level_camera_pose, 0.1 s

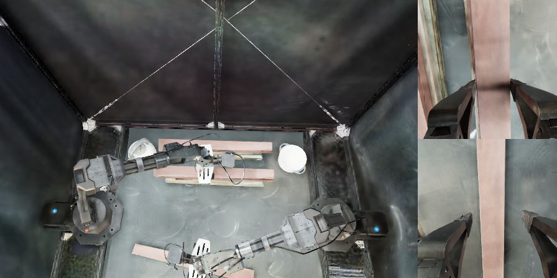R -50 1181 36, -23 97 5, 21 0 98, 62. L 4 1131 364, 25 97 -1, -3 0 -100, 41. Camera 1251, 0 91 41, 100 0 0
R487795259477597505521500598062 L501783341525597499497500400041

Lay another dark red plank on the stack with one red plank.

R487794258475597505521500598063 L502782342526597500497501400028
